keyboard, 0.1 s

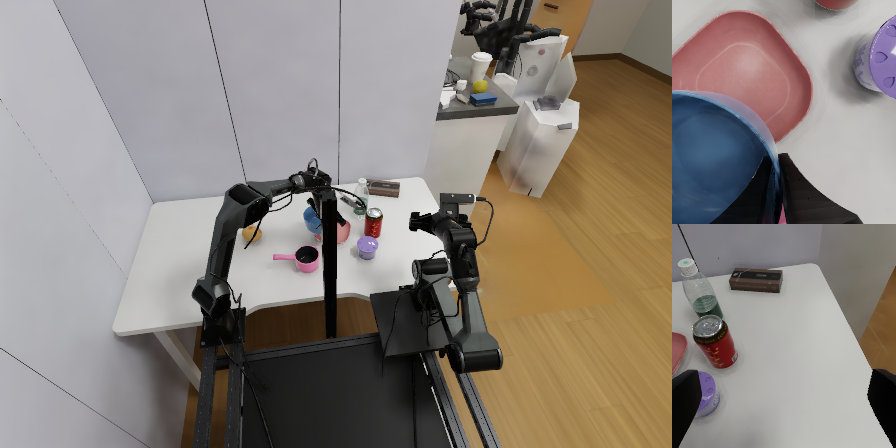R 281 689 721, 0 50 87, 100 5 -2, 106. L -22 850 855, 13 98 14, 72 0 -69, 4. Camera 963, 0 70 71, 100 0 0

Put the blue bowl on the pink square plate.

L> d9 r1 w4 x4
